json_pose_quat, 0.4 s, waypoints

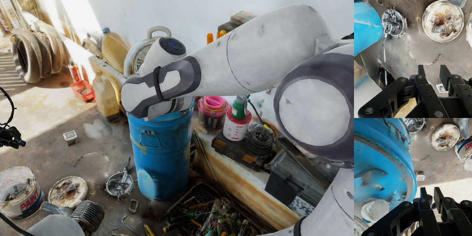R 543 125 597, 32 39 -86, -62 78 11, 15. L 534 573 434, 26 -38 -89, -3 92 -40, 28. Camera -110 5 1150, 74 -4 -67, -3 -100 2
{"right": {"position": [0.543, 0.125, 0.597], "rotation": [0.223, -0.306, 0.915, 0.137], "gripper": 0.015}, "left": {"position": [0.534, 0.573, 0.434], "rotation": [0.124, -0.041, 0.971, -0.199], "gripper": 0.028}}

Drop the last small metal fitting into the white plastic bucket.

{"right": {"position": [0.535, 0.168, 0.591], "rotation": [0.275, -0.450, 0.829, 0.186], "gripper": 0.000}, "left": {"position": [0.513, 0.476, 0.510], "rotation": [0.086, 0.009, 0.935, -0.345], "gripper": 0.027}}
